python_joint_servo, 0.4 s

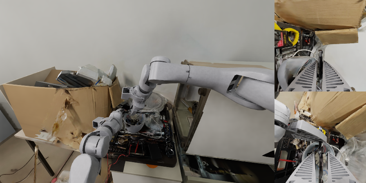R joints 35 -27 -84 -107 32 -71 32, 602 65 204, 41 28 -87, 91 -3 42, 39. L joints 67 -5 6 -128 -88 7 40, 614 122 189, 94 -17 -31, 31 -1 95, 15. Base. Camera 45 31 644, 88 0 -47, 0 -100 1
right.servo_j([0.613, -0.466, -1.466, -1.863, 0.559, -1.245, 0.553])
right.gripper.move(0.039)
left.servo_j([1.171, -0.092, 0.097, -2.237, -1.541, 0.123, 0.691])
left.gripper.move(0.015)
base.move(0.000, 0.000, 0.000)

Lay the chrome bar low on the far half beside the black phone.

right.servo_j([0.627, -0.532, -1.382, -1.981, 0.615, -1.323, 0.547])
right.gripper.move(0.047)
left.gripper.move(0.000)
base.move(0.000, 0.000, 0.001)
